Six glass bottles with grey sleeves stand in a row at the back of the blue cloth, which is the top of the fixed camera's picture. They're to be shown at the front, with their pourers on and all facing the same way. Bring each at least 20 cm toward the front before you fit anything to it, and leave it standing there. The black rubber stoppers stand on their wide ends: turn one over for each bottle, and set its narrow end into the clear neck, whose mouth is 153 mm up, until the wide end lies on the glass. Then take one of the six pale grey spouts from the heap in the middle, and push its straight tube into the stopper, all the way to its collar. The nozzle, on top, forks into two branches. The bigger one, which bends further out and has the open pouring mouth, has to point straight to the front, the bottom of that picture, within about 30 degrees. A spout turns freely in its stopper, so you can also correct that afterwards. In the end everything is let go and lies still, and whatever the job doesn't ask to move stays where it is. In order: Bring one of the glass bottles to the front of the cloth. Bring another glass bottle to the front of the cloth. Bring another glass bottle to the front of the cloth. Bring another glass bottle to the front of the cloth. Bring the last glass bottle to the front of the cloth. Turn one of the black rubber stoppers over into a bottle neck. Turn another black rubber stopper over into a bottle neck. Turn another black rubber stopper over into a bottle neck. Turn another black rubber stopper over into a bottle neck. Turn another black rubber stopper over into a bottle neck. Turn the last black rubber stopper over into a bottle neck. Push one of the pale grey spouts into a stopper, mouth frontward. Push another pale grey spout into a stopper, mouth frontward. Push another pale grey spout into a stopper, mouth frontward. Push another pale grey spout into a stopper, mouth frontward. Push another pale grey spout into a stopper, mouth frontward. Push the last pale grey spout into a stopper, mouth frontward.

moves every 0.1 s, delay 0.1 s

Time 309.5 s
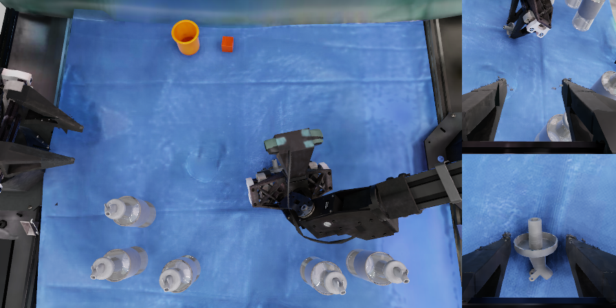C576 R518666285483584552597506523042 L447602280588546491500481402042

hold
R500499501500500500460
R500499500500500500460
R500499500500500500470
R500499500500500500470
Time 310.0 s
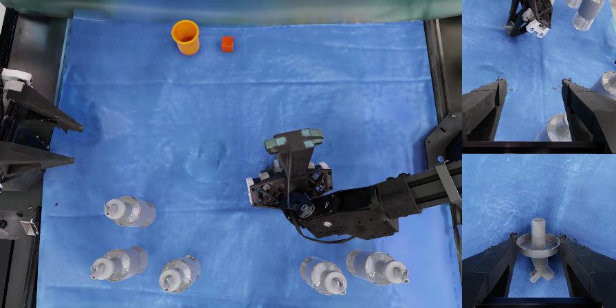C576 R518666286483583552597505523031 L447602280588546491500481402042

R499499500500500501470
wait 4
R499496499
R499493499
R499485499
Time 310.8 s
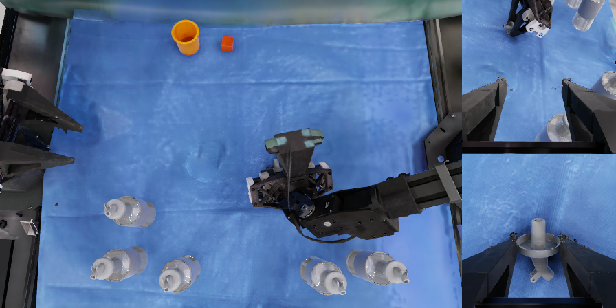C576 R518666286483583553597506522031 L447602280588546491500481402042

R499478499
R498465499
R497456499
R495457499
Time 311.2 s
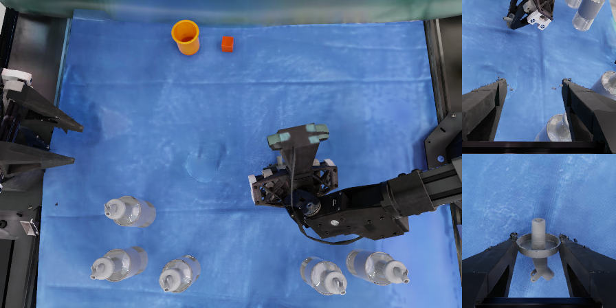C576 R519657286484583553597504523031 L447602280588546491500481402042

R496465499
R496478499
R495488498
R494493498
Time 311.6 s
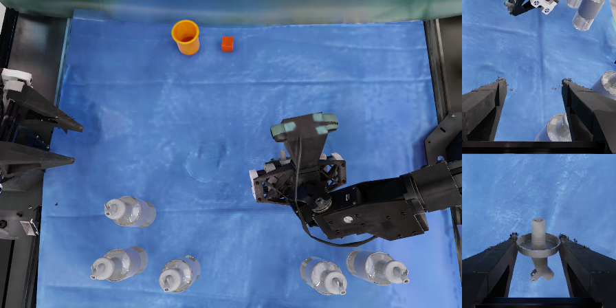C576 R520649286484583553597505522031 L447602280588546491500481402042

R494494498
R494495498
R495495498
R496496499
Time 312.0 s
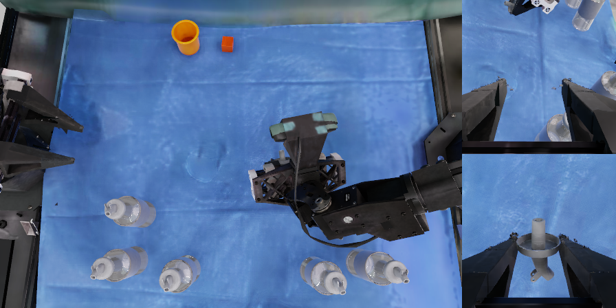C576 R519649286483583553597505522031 L447602280588546491500481402042

R498497499
hold
hold
hold
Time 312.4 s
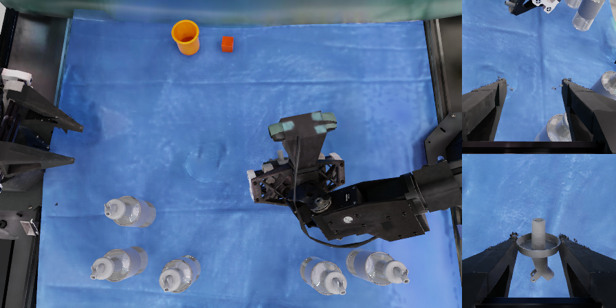C576 R518648286483583553597506522031 L447602280588546491500481402042

hold
R500482500498500501490
R501463499496500502490
R503462498491502507490
R505472496487504510490
R506483494484505512490
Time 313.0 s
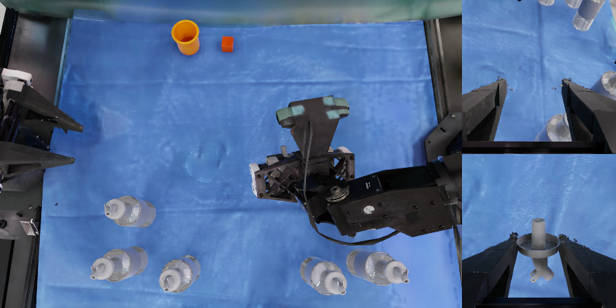C576 R518636285477586545597515520031 L447602280588546491500481402042

R509490493482505511490
R509494493481506512490
R509494493482506512490
R509494493482507512490
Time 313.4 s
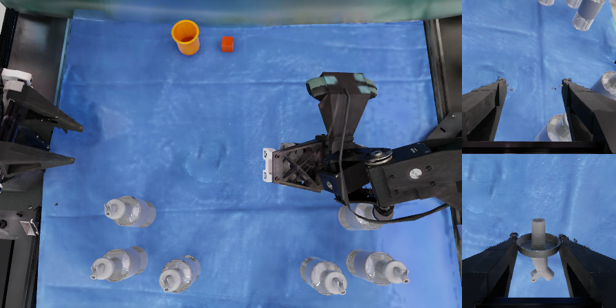C576 R521630283466590527594533509031 L447602280588546491500481402042

R509495493482507512490
R509496492482507512490
R508496492482507512490
R509497492482508512490
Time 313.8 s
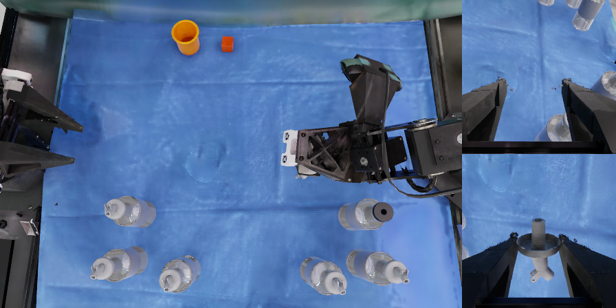C576 R523626280452587511587549493031 L447602280588546491500481402042

R508497492482508512490
R508498492482508512490
R508498491482508512490
R508499491482509512490
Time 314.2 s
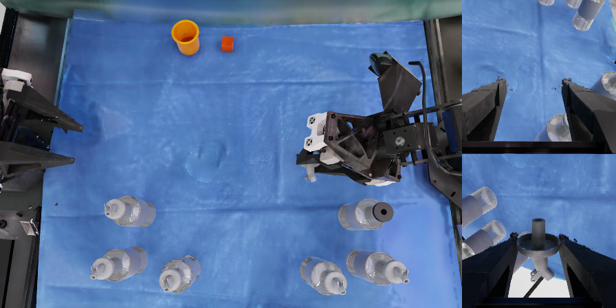C576 R526622278439579498576559473031 L447602280588546491500481402042

R508498492482509512490
R508499492482509511490
R508500492482509511490
R508501491482509511490
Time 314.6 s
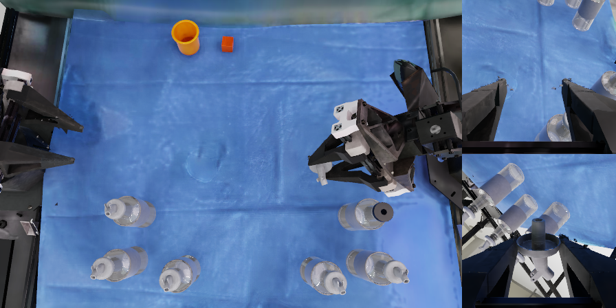C576 R529618275426566490562563453031 L447602280588546491500481402042

R508501492482509511490
R508502491482508511490
R509502490482508510490
R509503488482508510490
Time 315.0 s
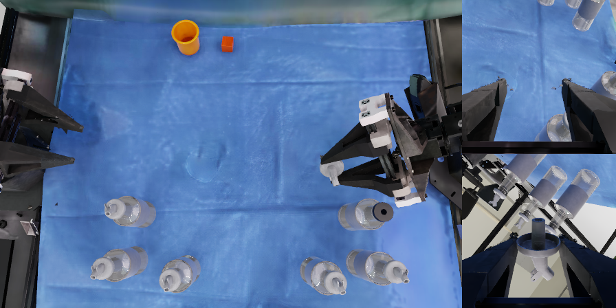C576 R532614273414548486544558431031 L447602280588546491500481402042

R510503487481508510490
R510505488481507509490
R511505488481507508490
R511507488481507507490
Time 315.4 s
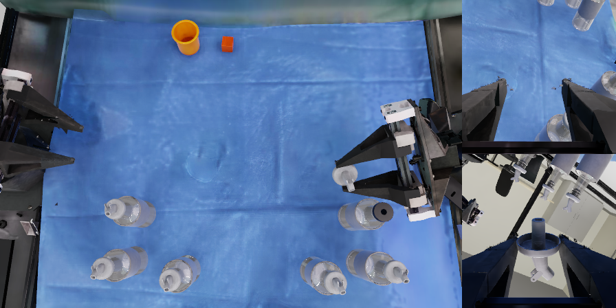C576 R535611270407534485531547417031 L447602280588546491500481402042

R512507487481508507490
R513509487481508506490
R514510487481508505490
R515513488480510503490
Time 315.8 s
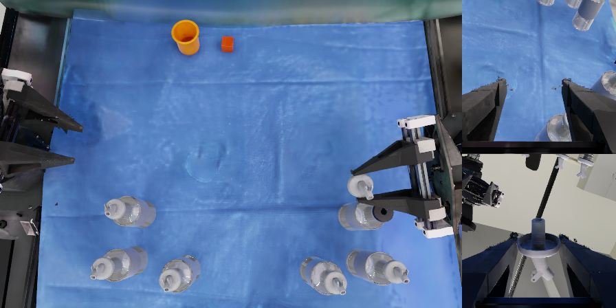C576 R539610266403519487518528406031 L447602280588546491500481402042

R516514487480511501490
R518518486483512499490
R520522486485514497490
R519527489491513496490
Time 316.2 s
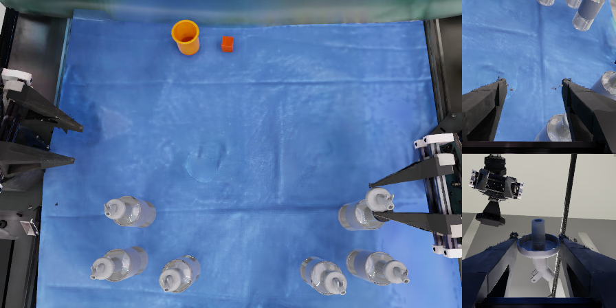C576 R546612260401514497503502400031 L447602280588546491500481402042

R516526493497512495490
R512524497501510496490
R509519497501508497490
R506513497502504498490
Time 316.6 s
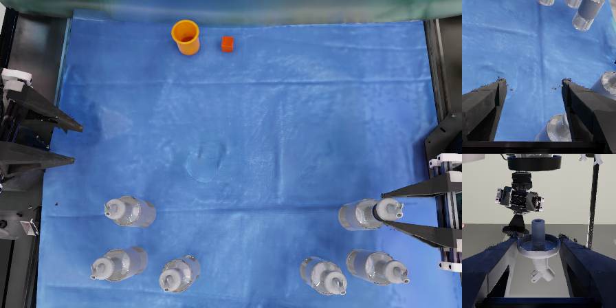C576 R550617259402517507492499400031 L447602280588546491500481402042

R504512498502502499490
R504512499502502499490
R505514500503501499490
R505515500504501499490
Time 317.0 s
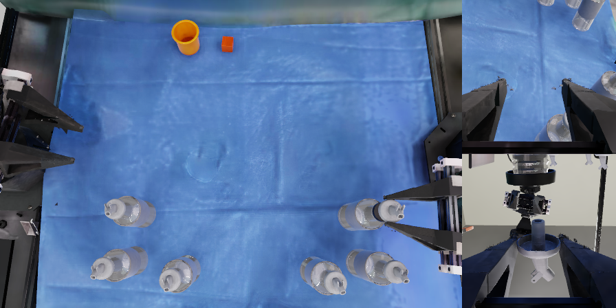C576 R551619259402517510490497401031 L447602280588546491500481402042

R505516502504501499490
R505514502504501498490
R504512502505500499490
R503510502505500499490
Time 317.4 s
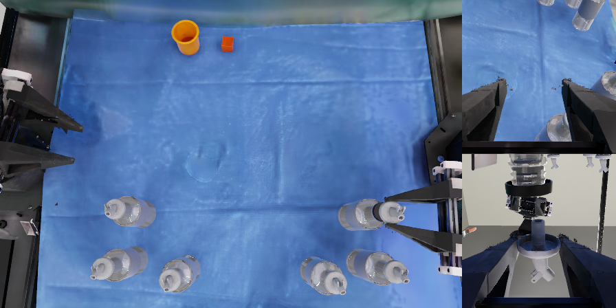C576 R552620259402517510489497401031 L447602280588546491500481402042

R503509501504500499490
R502509501504500499490
R502510501504500499490
R502507502503500499490
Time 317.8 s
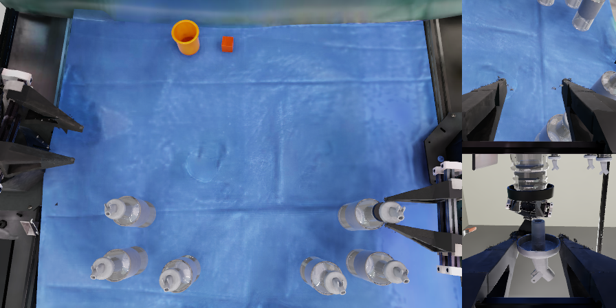C576 R552622259402518511488499401031 L447602280588546491500481402042

R501503501
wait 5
R502502500
R503505501
R504507502
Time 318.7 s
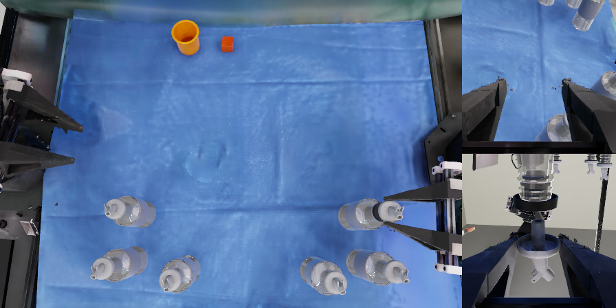C576 R553623259402518511489501401031 L447602280588546491500481402042

R503505501
R502502501
hold
hold
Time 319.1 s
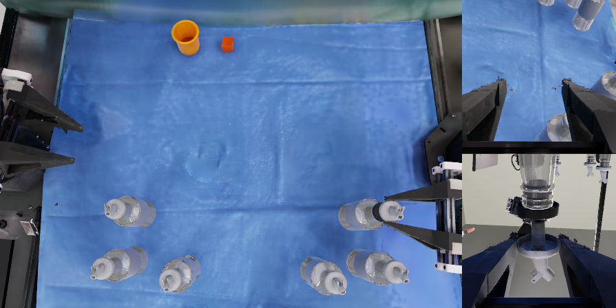C576 R554624260402518511489501401031 L447602280588546491500481402042

R500501501
R500502501501500500490
R500505501502500499490
R500507500504500498490
R500508499504500498490
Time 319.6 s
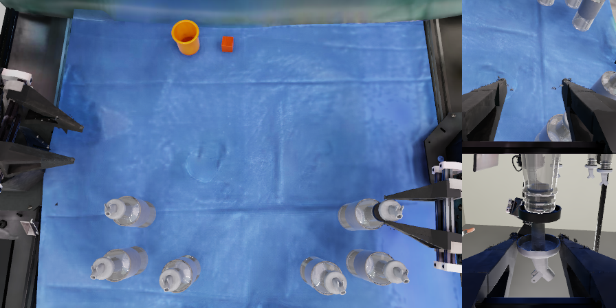C576 R554625260402518512489503401031 L447602280588546491500481402042

R500507499503500499490
R500507500500500500490
R500507501498500501490
R500508501496499502490
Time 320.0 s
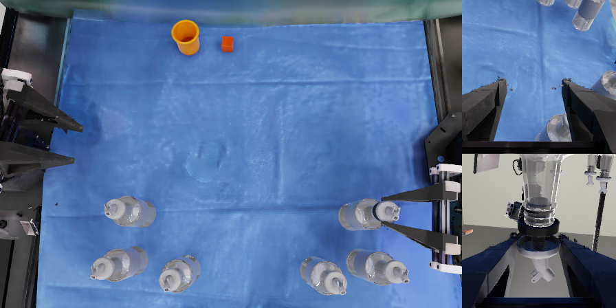C576 R554628260403519512489504401031 L447602280588546491500481402042

R501507501497499502490
R501507501
R500507500
R500507500
